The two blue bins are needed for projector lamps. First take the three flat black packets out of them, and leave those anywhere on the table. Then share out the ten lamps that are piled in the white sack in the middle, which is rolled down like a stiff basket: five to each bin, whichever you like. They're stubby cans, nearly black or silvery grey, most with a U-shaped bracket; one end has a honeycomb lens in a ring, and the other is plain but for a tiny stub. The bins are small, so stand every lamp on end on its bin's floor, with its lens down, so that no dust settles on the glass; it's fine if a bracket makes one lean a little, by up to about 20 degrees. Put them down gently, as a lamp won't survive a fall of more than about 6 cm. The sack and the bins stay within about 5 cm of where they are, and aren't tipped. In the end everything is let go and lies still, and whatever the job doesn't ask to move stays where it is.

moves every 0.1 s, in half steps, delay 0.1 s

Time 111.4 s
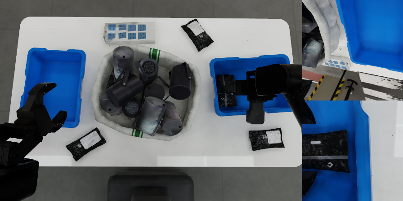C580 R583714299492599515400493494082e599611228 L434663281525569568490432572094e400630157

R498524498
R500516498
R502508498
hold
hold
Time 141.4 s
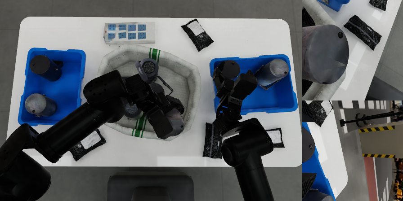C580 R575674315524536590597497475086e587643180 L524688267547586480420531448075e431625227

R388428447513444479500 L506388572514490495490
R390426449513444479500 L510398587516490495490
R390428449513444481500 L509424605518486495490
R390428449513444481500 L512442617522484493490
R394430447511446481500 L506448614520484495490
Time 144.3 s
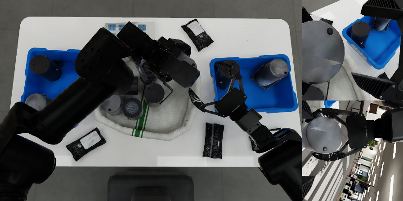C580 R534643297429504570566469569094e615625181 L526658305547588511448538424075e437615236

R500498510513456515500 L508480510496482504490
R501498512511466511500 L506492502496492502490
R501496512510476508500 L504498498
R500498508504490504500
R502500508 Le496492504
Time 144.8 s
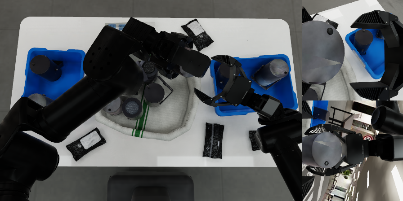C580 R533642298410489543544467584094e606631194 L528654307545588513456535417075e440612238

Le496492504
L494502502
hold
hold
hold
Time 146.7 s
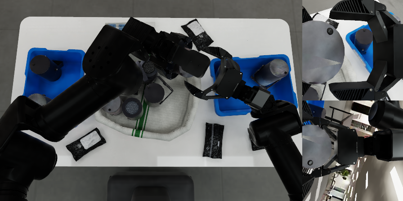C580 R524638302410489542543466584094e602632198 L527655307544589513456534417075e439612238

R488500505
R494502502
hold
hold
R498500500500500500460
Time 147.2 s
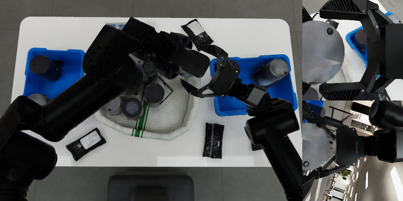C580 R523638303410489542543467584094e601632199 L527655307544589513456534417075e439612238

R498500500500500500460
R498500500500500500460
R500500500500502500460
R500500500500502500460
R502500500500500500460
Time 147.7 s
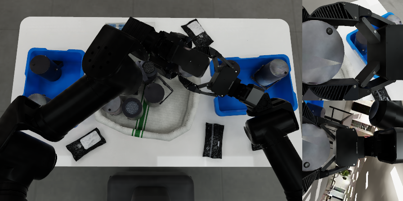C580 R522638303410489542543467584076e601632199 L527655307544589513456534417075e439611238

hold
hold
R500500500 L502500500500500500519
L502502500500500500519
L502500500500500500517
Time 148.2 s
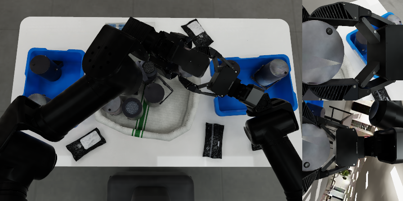C580 R522638303410489542543467584076e601632199 L527655307544589513456534417084e439611239

L498502502500500502510
L492490500
L486478497e480482507
R508486490 L476464495e466478506
R517472483 L466456496504498500500
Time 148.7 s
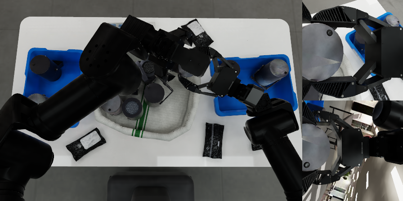C580 R522637302410490542543467584076e604630197 L525650306544589513456534417094e434610238

R543456490492514500490 L438474489510496500500
R562446499484526499490 L413490486514494501500
R582462502478534499490 L399514481516492501500
R592482506472542499490 L401522481516492501500
R598498509468546498490 L399528479516492503500
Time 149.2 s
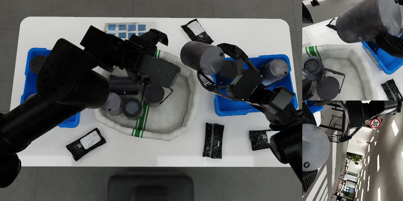C580 R541630304425500566565481574076e619620186 L504649303543587526460544419094e416611230

R596496507470544499490 L399526481516492503500
R596496509470544497490e540442462 L401526479516492501500
R598498511470546497490e531448471 L399526481516490501500
R597492513470546497490 L399528479516490503500
R599494513470546497490 L399526479516492503500
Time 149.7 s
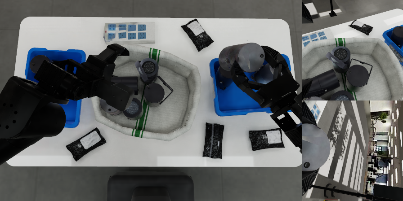C580 R568631307461525588591498541076e630605178 L478654300539581544467556424094e395611211

R597490515472546497490 L397528479516492503500
R599492515472546497490 L395528479516492503500
R589516516476540497490 L397530477514492503500e448460419
R581542518478536497490e487526527 L397528479514490503500e456452426
R552592509484524499490e477552513 L401528479514492503500
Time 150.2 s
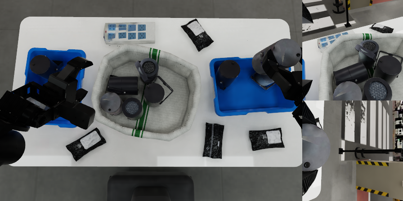C580 R593636310498549587600501502076e631602180 L451660296534573559472568432094e380601193

R526616505494512502490 L407528479512492503500
R516634499492510502490 L427524482510494502500
R516632499492510502490 L443520485506496502500
R512600501494506502490 L468514490
R510578498494506500490 L486508495
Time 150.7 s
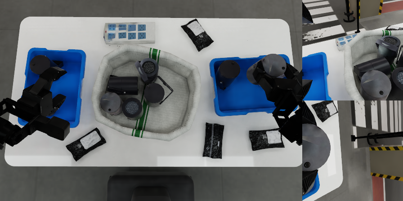C580 R598666310505554584600501493076e625614181 L435664293530568567474573437094e375590184

R506534504 L498504498
R500510502 L496504500
R502496504 L496504500
R502496502 L496502500
R502496502
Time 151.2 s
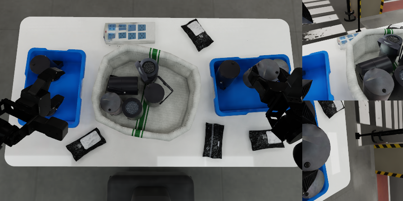C580 R599671311507555583600501491076e622617182 L435664293530568567474573437094e374589184

R502496502
R502498502
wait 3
R496510502504490500490
R492522502506480500490
R498566492502488500490
R500598490
R496592490
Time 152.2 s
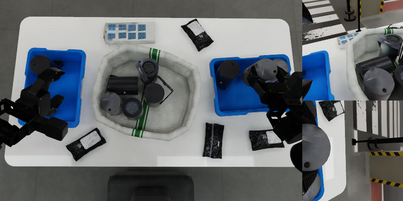C580 R599680311500551586600501500076e621619181 L435664293530568566474573437094e374589184

R496564494
R500536502
R498532498
R498530498
R498528498
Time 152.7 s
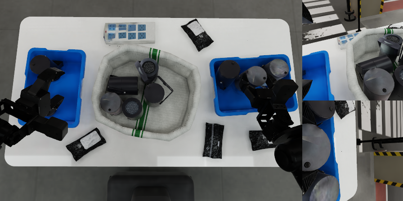C580 R599691311500552586600501500076e616625182 L435664293530568566474573437094e374589184

R496518498
R496508498
R496502500
R496504498
hold
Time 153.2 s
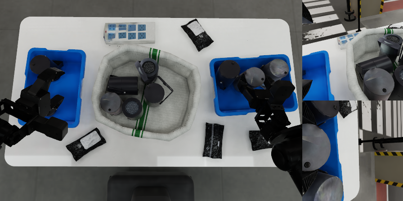C580 R598693311500552586600501500076e615626182 L435664293530568566474573437094e374589184

hold
hold
hold
R500502500500500500514
R500502500500500500511
R500500500500500500509
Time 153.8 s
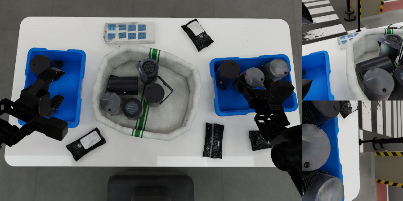C580 R598693311500552586600502500082e615626182 L435664293530568566474573437094e374589184

hold
R501492484
R499482470
R490468453498494498500
R477456443498488498500
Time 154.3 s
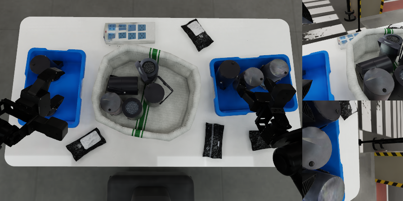C580 R597690306498552585600502501086e618622179 L435664293530568566474573437094e374589184

R436448453496470494500
R400446465494454492500
R387440474494448492500
R387444474494448492500
R385458476496448492500e509482526
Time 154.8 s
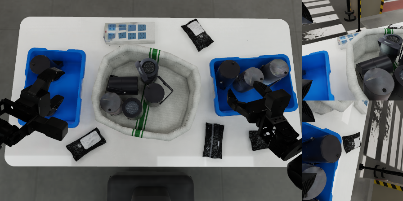C580 R574676296470557577592497538086e626611179 L435664293530568566474573437094e374589184

R381472476496446492500e494504532
R379494474494446494500
R379508476494446494500
R377518474494446492500
R379516476494448492500
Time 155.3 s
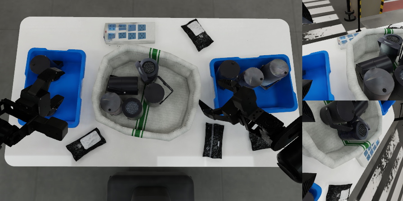C580 R545675289444563554565494576086e624612189 L435664293530568566474573437094e374589184

R379516474494446492500
R381518476494446492500
R383522476494446492500
R381524474494446492500
R385524474494448492500e414522578
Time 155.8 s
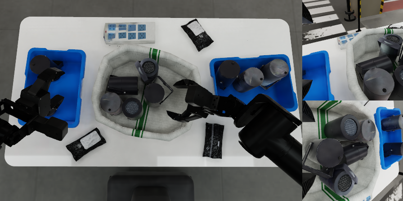C580 R514680282430570517519495598086e610620207 L435664293530568566474573437094e374589184

R389524477494450492500e406516576
R413520484496460494500
R436516491498470494500
R472512497498486496500
R492506500
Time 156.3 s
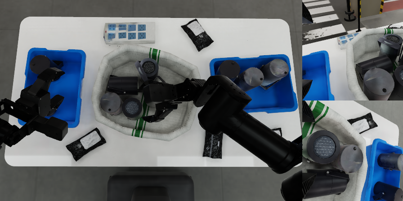C580 R490684276433573488481499598086e592622223 L435664293530568566474573437094e374589184

R504504502
hold
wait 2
R486522495500500498508
R470542491498500498508
R465544486498500500507
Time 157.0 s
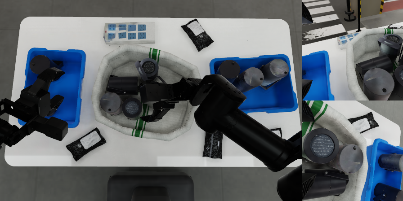C580 R488688276434574488482499598091e588623224 L435664293530568566474573437094e374589184

R471540489
R476532493
R480524495
R484520495
R482520495
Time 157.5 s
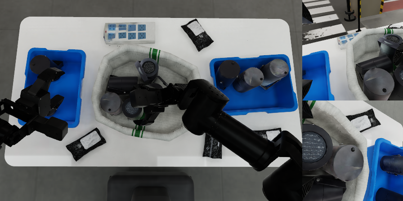C580 R482696274434574488482500598094e582626224 L435664293530568566474573437094e374589184

R488514495
R496506498
hold
hold
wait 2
R500500500500500500460
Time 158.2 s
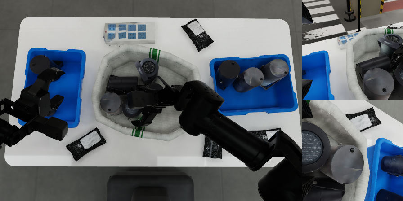C580 R481697274434574488482500598094e580627224 L435664293530568566474573437094e374589184

R500500500500500500460
R500500500500500500460
R500500500500500500460
R500484500500500500460
R500466500500500500460
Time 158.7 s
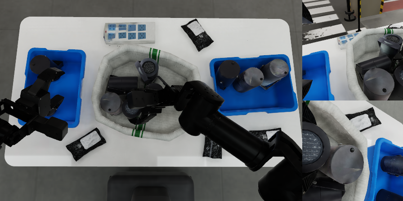C580 R480697274434574488482500598076e581626224 L435664293530568566474573437094e374589184

R500434502
R500408506
R498382508
R498368506
R499374514501504522490
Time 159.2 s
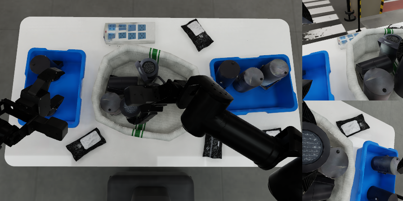C580 R481678273435575487482501598076e586623225 L435664293530568566474573437094e374589184

R501388518498508542490
R513422523496512550490
R511434523495512554490
R515442523493512554490 L510494496504502494500
R515442523493512554490 L518486493507504488500
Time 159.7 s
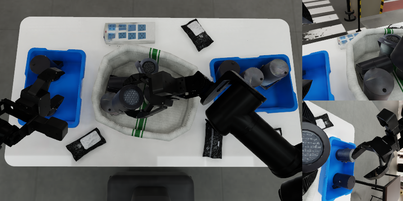C580 R481652277408538491490498599076e592627217 L436663293532567568475575438094e374589183

R515442523493514554490e480546449 L531478487509506482500
R513440521493512556490e464548452 L539470488511508479500
R511438521493512558490 L547466484513512475500
R513442525493514556490 L551462482517512471500
R513442521493512554490 L547464482515512471500
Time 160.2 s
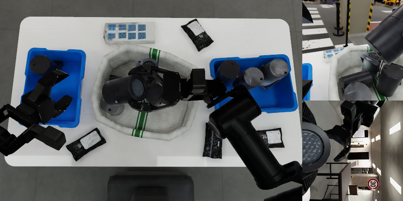C580 R484636283401487501501502600076e585637207 L447654290550548571488586450094e373586182

R513444521493512552490 L549466480515512471500
R511454519496510542490 L547462484517510471500
R509466514496506532490 L551464480515512471500
R508482508497504516490e494498508 L551464482516512469500
R504492504e513492511 L551462482516512469500
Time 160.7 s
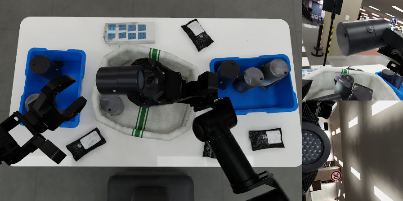C580 R486626286410457509506507600076e574641203 L458644286567524571506593463094e374588182

L545468484513512473500
R500494500 L539470488513510477500
R502494502 L530476491511506481500
R502494502 L524482493509506484500
R502496500e513492513 L514492497504504492500
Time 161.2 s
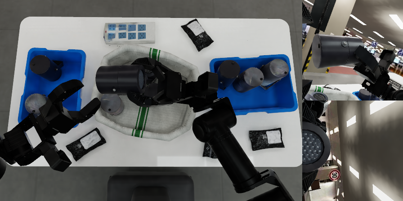C580 R486626286410456509506508600076e576641204 L469636282576498565525593473094e376597183

Re511492511 L504498500
hold
hold
hold
hold
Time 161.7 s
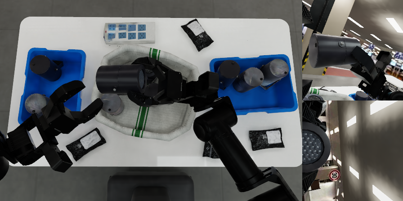C580 R486626286410456509506507600076e577640205 L470636281576497565526593474094e377599183

hold
hold
hold
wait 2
L515498515
L531494528
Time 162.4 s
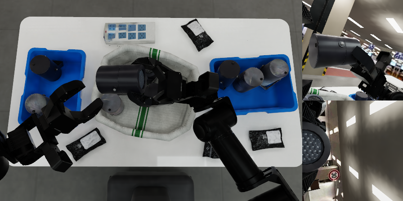C580 R486626286411456509506507600076e577640205 L470636282576497565526593474094e377600184

L531494530
L525496525
L521498521
L517500517
L515500517
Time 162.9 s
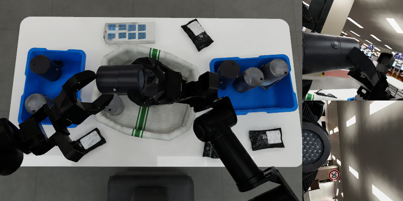C580 R486626286411456509506507600076e577640205 L477634288576497565526593474094e381607187

L515502517
L510500508
hold
hold
hold
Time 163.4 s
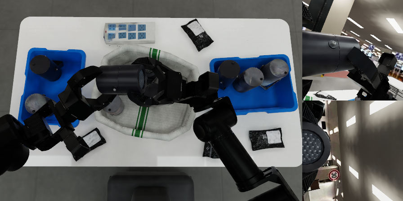C580 R486626286411456509506507600076e577640205 L480634290576496565526593474094e383609188

L500502500498500502460
L500502500498500500460
L500500500500500500460
L500500502500498500460
L500498502500498500460
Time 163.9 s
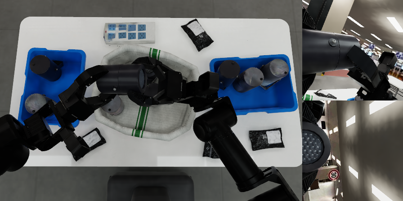C580 R486626286411456509507507600076e577640205 L480635290576498565526593473075e383609188

L500498500500500500460
hold
hold
R498500500500500500519
R498500500500500500519 L500500502
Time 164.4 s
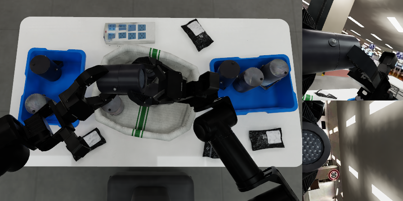C580 R486626286411456509507507600076e577640205 L480635290576498565526593473075e383609188

R500500500500500500517
R500500500500500500509 L500500500
R516508499 L500498500
R532516498e522494501 L500498502
R542542496500500492500e536490500 L486504501
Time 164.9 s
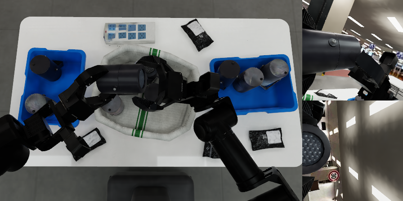C580 R488626286411456509506507600094e578640205 L480635290576498565526593473075e382609188

R541566490501498480500 L468508500
R504588490500498462500 L450520506503500514490
R471604489501498448500 L442530507505502528490
R455604486501496444500 L437534511508504542490
R457602488501496444500 L437534513512504551490
